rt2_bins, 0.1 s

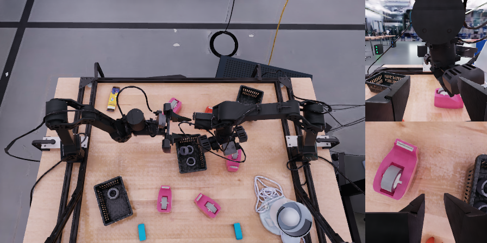R 3 -115 98, -22 -5 -97, -26 97 1, 19. L 53 15 190, -1 -100 4, -100 1 0, 55. Camera -302 61 1060, 40 -3 -92, -1 -100 3

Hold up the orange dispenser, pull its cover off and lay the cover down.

0 139 129 127 128 131 119 199 128 128 128 128 128 128 89
